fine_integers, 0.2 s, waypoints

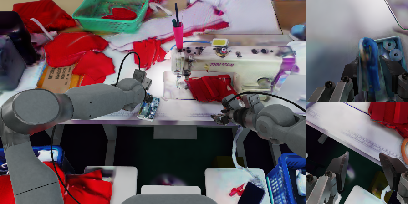R 545 -207 122, 53 31 -79, 50 -86 0, 47. L 671 78 40, 48 -12 -87, -33 -94 -6, 30. Camera 14 12 990, 56 3 -83, 2 -100 -2
54546,-20720,12224,-27253,-7353,-9418,4674,67122,7752,3958,29601,-5237,7981,2958

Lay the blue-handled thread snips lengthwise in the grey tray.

54551,-20739,12224,-27241,-7371,-9422,4634,66944,7167,3621,29529,-5423,8023,1854
